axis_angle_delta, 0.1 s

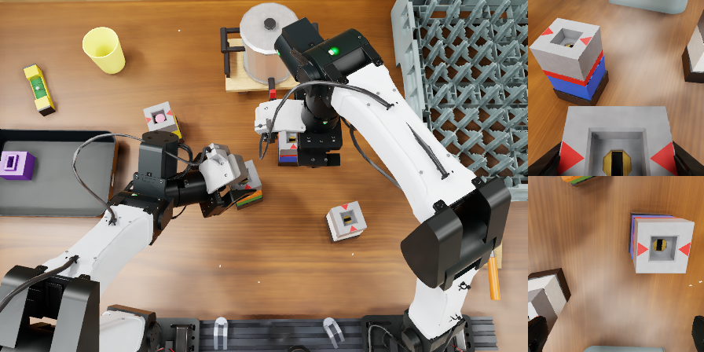R 325 -57 183, -1 4 -100, 100 1 -1, 91. L 280 64 106, 29 -81 -50, -94 -33 0, 52. Camera 33 24 898, 30 0 -95, -1 -100 -1

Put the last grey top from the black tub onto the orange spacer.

right rotation: 0.59 -0.81 -0.04 0.1
left position: -0.8 0.2 -2.4; rotation: -0.01 0.95 -0.32 1.5; gripper: 4.2
